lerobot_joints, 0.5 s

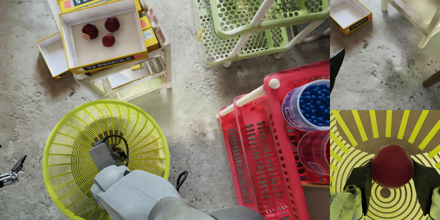R joints -126 -82 62 111 151 1 20, 406 12 313, 24 27 -93, 49 -86 -12, 35. L joints 101 -45 -55 -127 -49 34 7, 409 307 407, 76 -27 -59, -30 -95 5, 92. Camera 441 -205 1160, 14 3 -99, 1 -100 -3
{"right_j1.pos": -125.7, "right_j2.pos": -81.6, "right_j3.pos": 61.6, "right_j4.pos": 110.8, "right_j5.pos": 151.4, "right_j6.pos": 1.0, "right_j7.pos": 20.0, "right_grip.pos": 38, "left_j1.pos": 101.2, "left_j2.pos": -44.5, "left_j3.pos": -54.7, "left_j4.pos": -127.2, "left_j5.pos": -48.9, "left_j6.pos": 34.5, "left_j7.pos": 6.7, "left_grip.pos": 100}

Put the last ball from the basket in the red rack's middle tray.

{"right_j1.pos": -121.9, "right_j2.pos": -81.7, "right_j3.pos": 62.3, "right_j4.pos": 113.3, "right_j5.pos": 152.4, "right_j6.pos": -1.7, "right_j7.pos": 24.4, "right_grip.pos": 34, "left_j1.pos": 101.2, "left_j2.pos": -44.5, "left_j3.pos": -54.7, "left_j4.pos": -127.2, "left_j5.pos": -48.9, "left_j6.pos": 34.5, "left_j7.pos": 6.7, "left_grip.pos": 100}
